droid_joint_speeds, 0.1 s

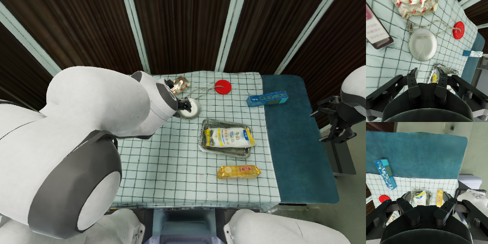R joints -10 -23 -26 -144 -2 117 11, 330 -466 275, -1 17 -99, -100 -2 1, 85. L joints -29 12 4 -138 -65 155 -25, 475 3 115, 11 -47 -88, 21 -85 48, 51. Camera 80 0 865, 42 0 -91, 0 -100 -1

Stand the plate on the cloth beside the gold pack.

[0.00, 0.00, 0.00, 0.00, 0.00, 0.00, 0.00, 0.00, 0.01, 0.08, -0.11, -0.03, -0.87, 0.40, 0.17, 0.40]
